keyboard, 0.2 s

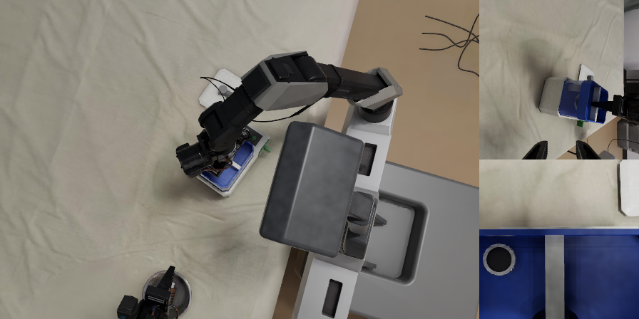R -37 902 165, 0 100 0, 58 0 81, 10. L -148 788 -110, 21 64 74, 19 -77 61, 20. Camera 1062, 0 98 18, 100 0 0

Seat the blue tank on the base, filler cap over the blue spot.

R> a2 r2 j1 x10
